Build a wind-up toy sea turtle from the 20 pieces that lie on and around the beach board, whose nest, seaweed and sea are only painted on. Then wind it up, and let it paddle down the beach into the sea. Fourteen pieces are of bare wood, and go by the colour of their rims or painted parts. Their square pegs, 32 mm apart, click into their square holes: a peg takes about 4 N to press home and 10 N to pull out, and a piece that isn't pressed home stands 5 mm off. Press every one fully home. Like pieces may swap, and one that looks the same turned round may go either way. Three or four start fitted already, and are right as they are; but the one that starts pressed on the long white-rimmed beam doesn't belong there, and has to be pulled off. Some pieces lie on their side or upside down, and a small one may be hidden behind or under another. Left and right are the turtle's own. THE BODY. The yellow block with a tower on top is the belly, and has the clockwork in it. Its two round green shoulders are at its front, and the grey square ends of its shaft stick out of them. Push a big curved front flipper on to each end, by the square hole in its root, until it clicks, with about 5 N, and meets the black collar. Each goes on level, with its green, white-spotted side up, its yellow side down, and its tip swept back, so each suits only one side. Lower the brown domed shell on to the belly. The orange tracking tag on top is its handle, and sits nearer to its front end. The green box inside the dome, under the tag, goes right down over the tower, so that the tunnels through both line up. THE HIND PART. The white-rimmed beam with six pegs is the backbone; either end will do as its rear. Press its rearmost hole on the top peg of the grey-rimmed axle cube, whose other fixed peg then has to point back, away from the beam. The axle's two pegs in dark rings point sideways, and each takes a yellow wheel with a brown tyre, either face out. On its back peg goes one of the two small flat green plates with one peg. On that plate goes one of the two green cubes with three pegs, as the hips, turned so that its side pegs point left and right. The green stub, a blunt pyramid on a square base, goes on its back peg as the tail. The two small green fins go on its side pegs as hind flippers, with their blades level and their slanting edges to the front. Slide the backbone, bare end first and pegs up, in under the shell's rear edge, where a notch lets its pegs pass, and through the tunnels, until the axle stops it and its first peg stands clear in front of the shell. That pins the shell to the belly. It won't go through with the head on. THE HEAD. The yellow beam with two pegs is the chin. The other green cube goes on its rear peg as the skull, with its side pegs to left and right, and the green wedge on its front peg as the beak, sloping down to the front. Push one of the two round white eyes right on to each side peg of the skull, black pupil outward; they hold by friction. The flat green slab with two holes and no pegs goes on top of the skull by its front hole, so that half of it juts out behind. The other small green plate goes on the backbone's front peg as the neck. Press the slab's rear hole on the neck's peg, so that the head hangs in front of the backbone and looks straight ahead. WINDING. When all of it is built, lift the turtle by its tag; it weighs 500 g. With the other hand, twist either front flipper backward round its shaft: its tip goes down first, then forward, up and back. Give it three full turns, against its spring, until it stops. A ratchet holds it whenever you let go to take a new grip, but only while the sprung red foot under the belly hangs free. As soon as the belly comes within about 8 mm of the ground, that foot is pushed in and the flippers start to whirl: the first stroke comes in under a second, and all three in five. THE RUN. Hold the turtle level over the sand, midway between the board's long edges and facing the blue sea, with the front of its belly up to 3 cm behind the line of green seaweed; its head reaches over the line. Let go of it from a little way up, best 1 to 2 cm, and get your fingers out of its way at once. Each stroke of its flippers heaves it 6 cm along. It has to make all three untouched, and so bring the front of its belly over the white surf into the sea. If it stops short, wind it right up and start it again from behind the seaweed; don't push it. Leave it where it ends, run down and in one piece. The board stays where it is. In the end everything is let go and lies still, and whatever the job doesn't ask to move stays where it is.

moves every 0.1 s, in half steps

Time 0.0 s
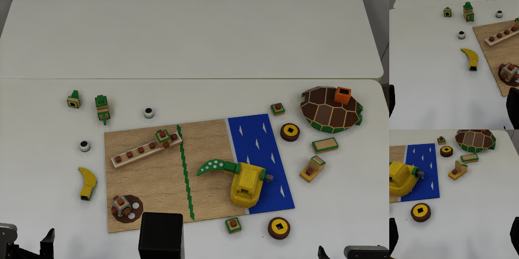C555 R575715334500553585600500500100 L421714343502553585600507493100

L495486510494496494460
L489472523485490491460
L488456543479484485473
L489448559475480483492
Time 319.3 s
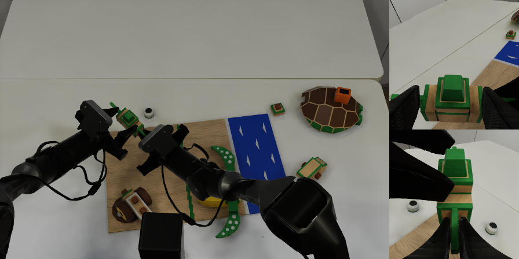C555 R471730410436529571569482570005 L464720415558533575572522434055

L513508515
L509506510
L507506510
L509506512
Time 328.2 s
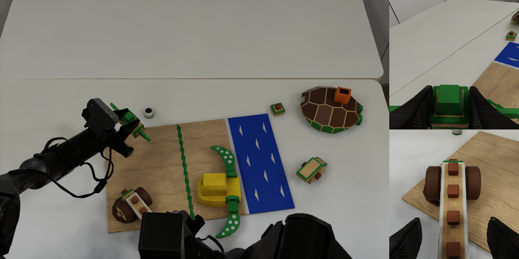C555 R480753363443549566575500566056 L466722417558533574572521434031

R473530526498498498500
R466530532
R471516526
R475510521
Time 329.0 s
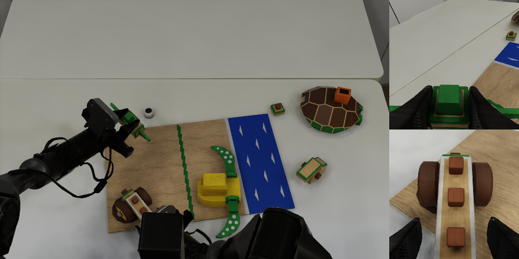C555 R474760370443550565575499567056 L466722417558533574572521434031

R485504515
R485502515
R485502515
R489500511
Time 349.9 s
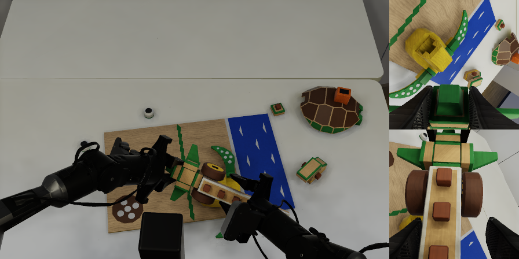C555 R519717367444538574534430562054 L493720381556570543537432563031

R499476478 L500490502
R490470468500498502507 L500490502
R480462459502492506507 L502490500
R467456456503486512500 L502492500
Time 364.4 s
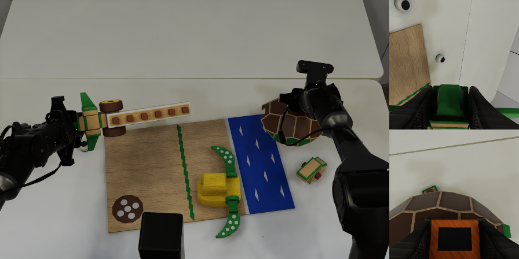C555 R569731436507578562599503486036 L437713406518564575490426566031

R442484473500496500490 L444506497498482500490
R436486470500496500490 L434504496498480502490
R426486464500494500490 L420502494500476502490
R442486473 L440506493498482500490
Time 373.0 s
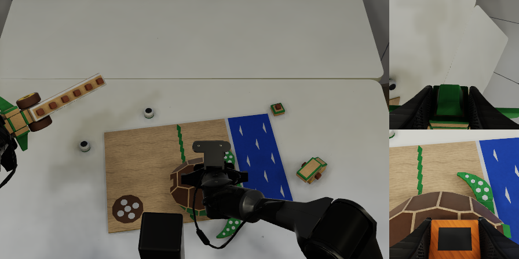C555 R512739393498570571600500503036 L399710401483561577465423554031

R500512498
R502506498500500500490
R502502500500502500490
hold
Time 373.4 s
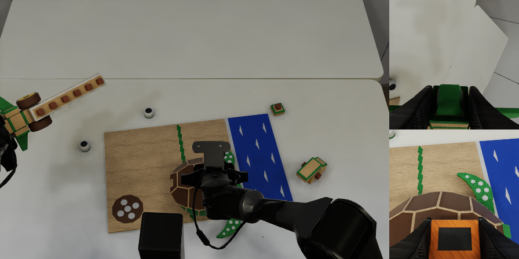C555 R512739393498570571600500503036 L399710401483561577465423554031

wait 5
R502502500500502500524
R502502500500502500524
R502502500500500500520
hold
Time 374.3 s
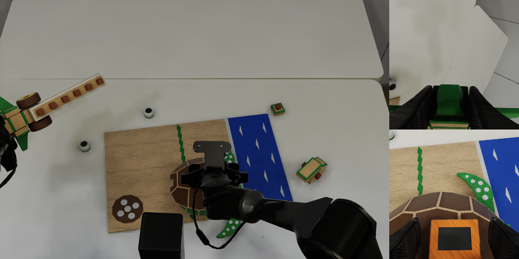C555 R512739393498570571600501502058 L399710401483561577465423554031

hold
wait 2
R502492496 L502520502490504497490
R502480492500500498500 L504540504482506495490
R505464484 L510564501469512492490
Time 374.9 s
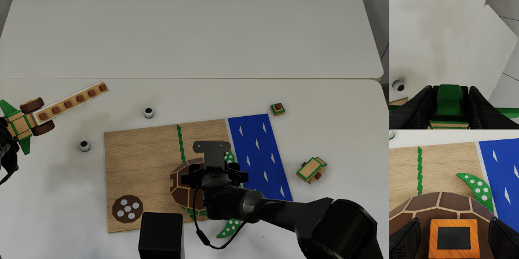C555 R512739392498570571600500503059 L399715401486567573465428560031

R507448478 L512572499465514492490
R517440479490506503500 L516574495463518490490
R529440482482510503500 L520576491461520488490
R531444486470506508500 L523574487463522486490
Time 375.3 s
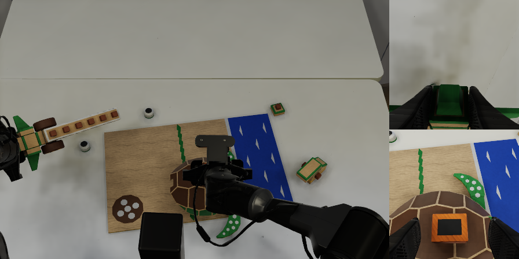C555 R514730389499574567600501501059 L402729400497582557468445577031

R532448490463502512500 L525572485463522484490
R517446487463492518500 L529568482465524482490
R501440482465484524500 L533564480465524480490
R487434481472478528500 L537560476467524478490
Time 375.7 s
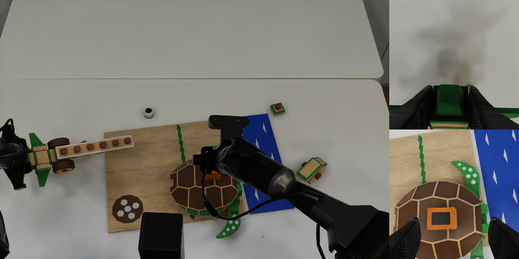C555 R517721388490586551599511502059 L406741397511592539475465590031

R477430483480474529500 L539558474469526476490
R479442487487478525500 L540552472470526474490
R483454489493482520500 L542548470470526470490
R490470495497490512500 L546542469472526468490
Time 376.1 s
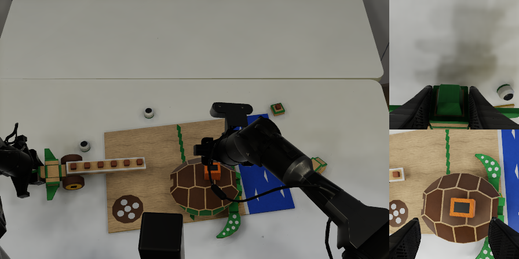C555 R514714386474587542597523511059 L411751393527594521484483597031

R494480498500494508500 L548538467472528466490
R496486500 L548532469476524467490
R498488500 L545526473482520471490
R498488502 L537516480487516477490
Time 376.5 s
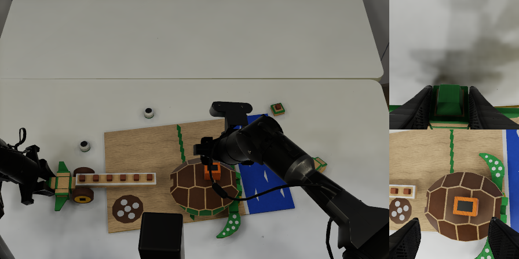C555 R514713385473587541596524513059 L417758389542591506494496600031

R498490502 L531514484491510484490
R498492502 L525512487493506488490
R498494502 L523510487495504490490
R498496504502500502500 L523512487496504492490
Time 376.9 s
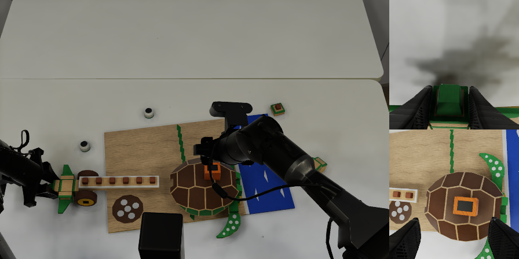C555 R514713385473587541596524513059 L418760389545589504496497600031

R498496504 L523512485494504492490
R498496504 L523510487494504494490
R498496504 L523508487496502494490
R498494504 L519506487496502494490
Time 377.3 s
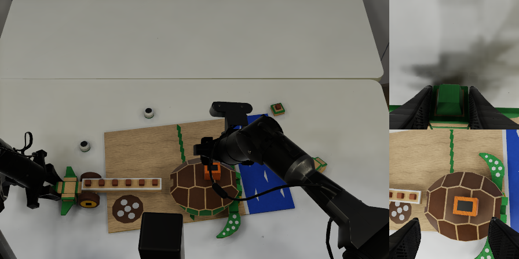C555 R514713385473587541596524513059 L420762389546589504496498600031

R498496504 L517502487496502494490
R498496504 L515500487496504494490
R498496504 L515500487494504494490
R498496504 L513496487496504494490
R498494504 L511492489496504494490
R498496504 L511492489496504494490
R498496502 L511492489496502494490
R500496502 L511492489496502494490
R500496502 L511492489496504494490
R500496502 L511492489496504494490
R500496502 L511492489496504494490
R500496502 L511492489496504494490
R500496502 L511492489496504494490
L511492489496504494490
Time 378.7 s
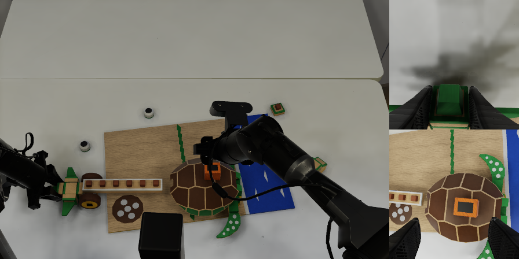C555 R514713386473587541596524513059 L420762388546589503496499600031

L510494491496504496490
L508496494
L504498498
hold
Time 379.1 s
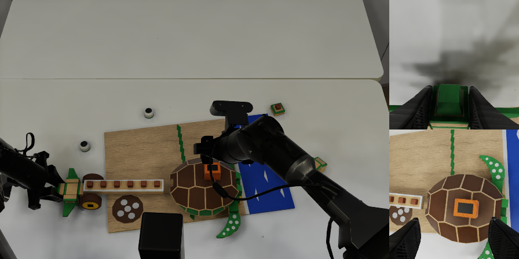C555 R514713386472587542596524513059 L421762387547588502497500600031

hold
hold
L502498498
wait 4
L508500500502498500490
L514500501502496500490
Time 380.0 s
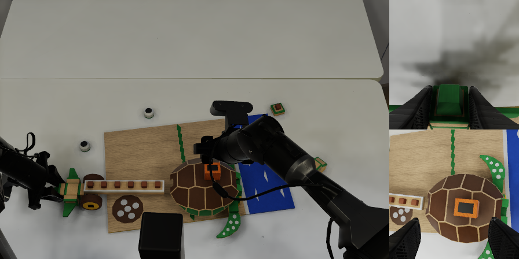C555 R514713386472587541596525513059 L422761387548588501498500600031

L516500501
L518502501
L518504501502496498490
L518504501
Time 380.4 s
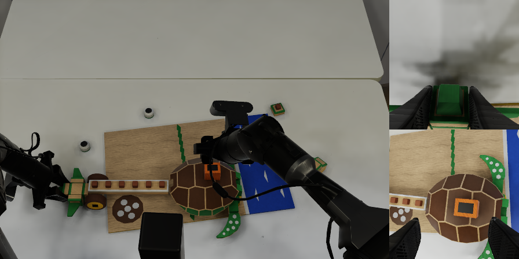C555 R514713386472587541596525513059 L425761387548588501498500600031

L516504501
L516504501
L514504499
L512504499
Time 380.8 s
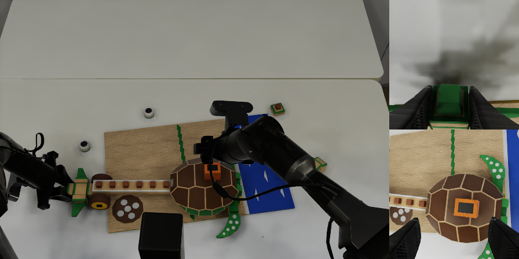C555 R514713386472587541596525513059 L427762387548588501498499600031

L512502499
L512502501
L514502501
L516502501
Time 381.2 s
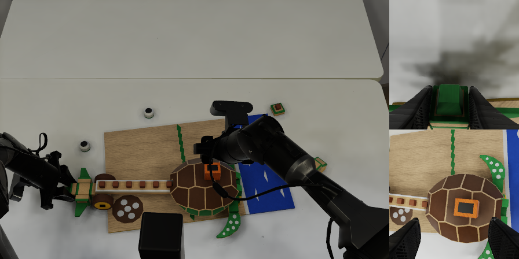C555 R514713386472587541596525513059 L429762387548588501498499600031

L518502501
L520502501
L522502501
L522500501
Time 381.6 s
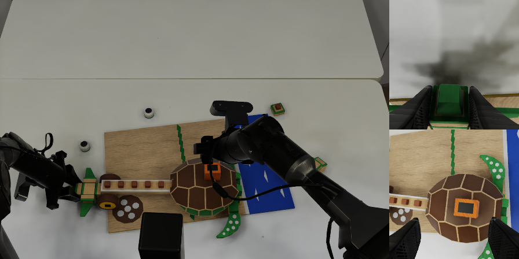C555 R514713386472587541596525513059 L432761388548588501499499600031

L522500501
L520500501
L516502501
L514502501
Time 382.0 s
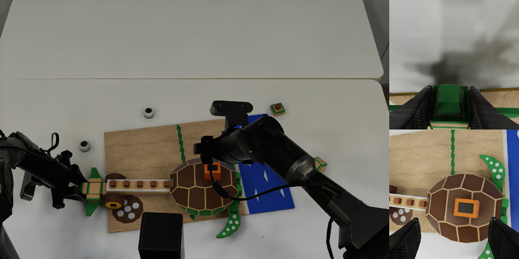C555 R514713386472587541596525513059 L435761388548588501499499600031

L514502501
L514502501
L508502500
L504502500
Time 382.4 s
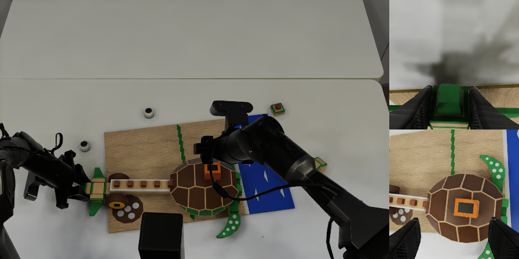C555 R514713386472587541596525513059 L437761388548588501499499600031

hold
hold
hold
L498504500500498498490
hold
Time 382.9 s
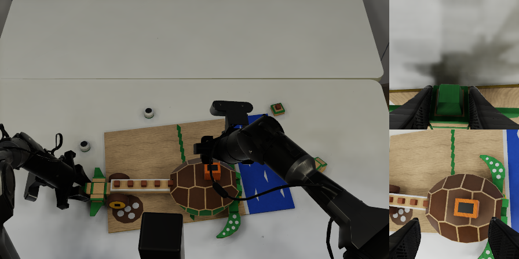C555 R514713386472587541596525513059 L438761388548588502497499600031

hold
hold
hold
hold
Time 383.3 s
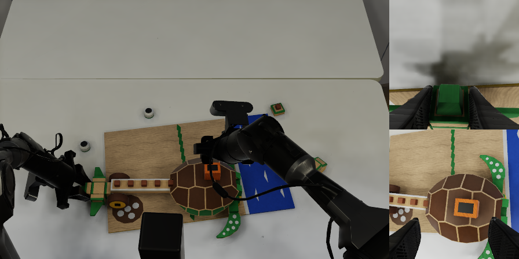C555 R514713386472587541596525513059 L438761388549587502498499600031

hold
hold
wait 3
L506504498498498500490
L510508497
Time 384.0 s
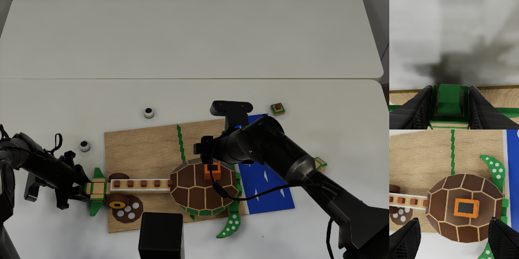C555 R514713386472587541596525513059 L438762388549587502497500600031

L512508497
L512506499498498500490
L512506501
L512504501
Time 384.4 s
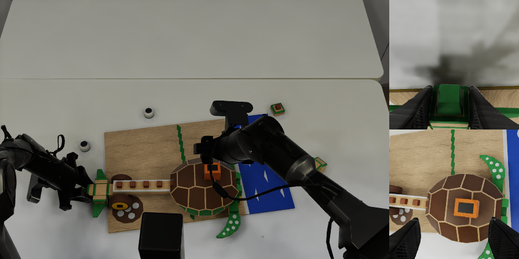C555 R514713386472587541596525513059 L439762387549587501497501600031

L512504501500498500490
L512504501
L514506501
L518506503
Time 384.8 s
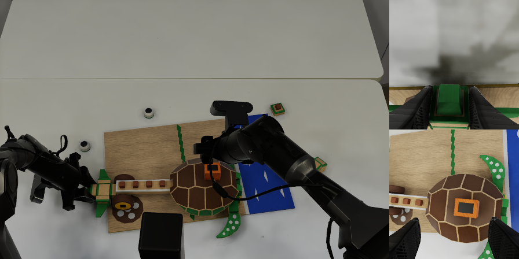C555 R514713386472587541596525513059 L441763387550587501497501600031

L524506503500498500490
L528504502
L524504501
L520506501500498500490
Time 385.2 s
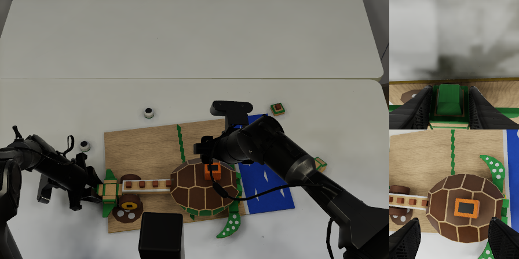C555 R514713386472587541596525513059 L445763387550586501497501600031

L518504501
L518504501
L518504501
L512504501
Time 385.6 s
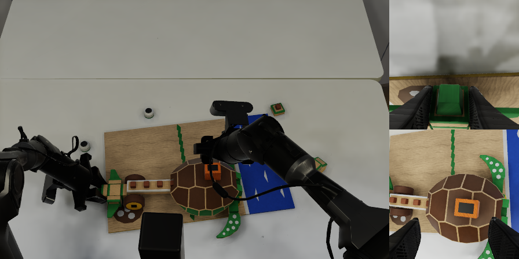C555 R514713386472587541596525513059 L448763387551586501497501600031

L508504502
L504504502
hold
L500500502502500500490
L500496504
L498496504
L498496504
L498496504
L500496504
L500496504
L498496504
L498496504
L500496504
L500496504
L498496504
L498496504
L500496504
L500496504
L521498509
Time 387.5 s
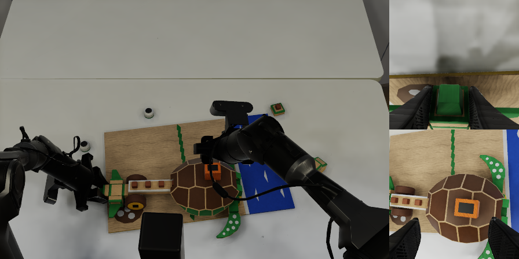C555 R514713386472587541596525513059 L448764387551586501497501600031

L541498514504498500490
L557500513
L563500513
L563498513
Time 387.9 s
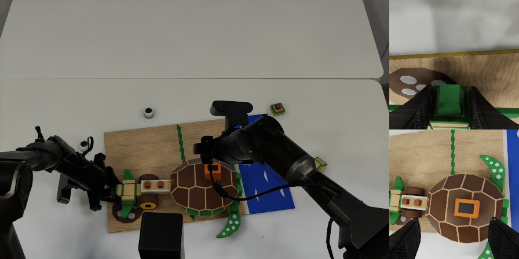C555 R514713386472587541596525513059 L457764388551586501497500600031

L563498513
L561500513
L561500513502498500490
L559500511
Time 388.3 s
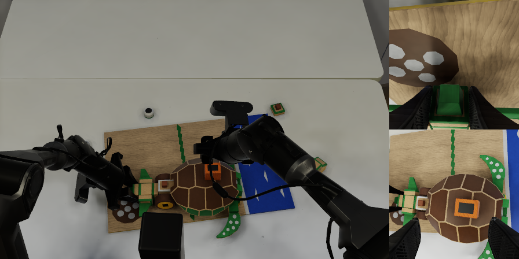C555 R514713386472587541596525513059 L467764388552586501497500600031

L553500511
L543500512
L535500510
L529500510502498500490
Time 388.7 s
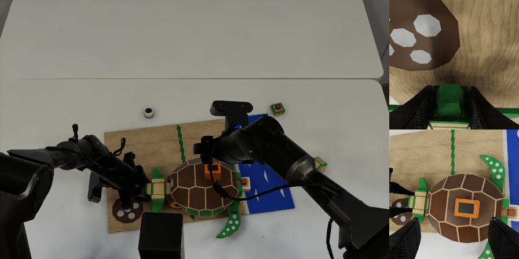C555 R514713386472587541596525513059 L474764388552586501497501600031

L523500511
L521500509
L519500509
L519500509
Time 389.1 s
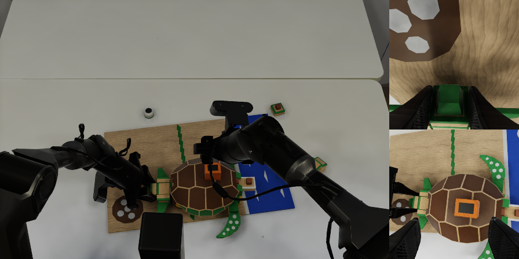C555 R514713386472587541596525513059 L477764389552585501497501600031

L515500509
L509500510
L507500510
L505500510
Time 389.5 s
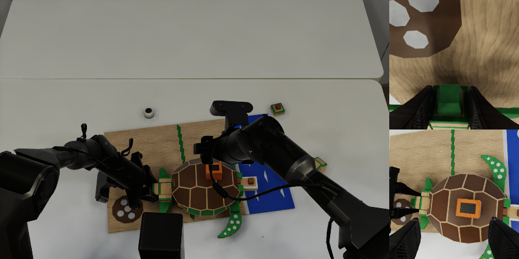C555 R514713386472587541596525513059 L478764389552585501497501600031

L505500510
L502500506
L502498502502502500490
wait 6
L502498502502500500525
L500500502502500502525
L500500502502500502520
hold
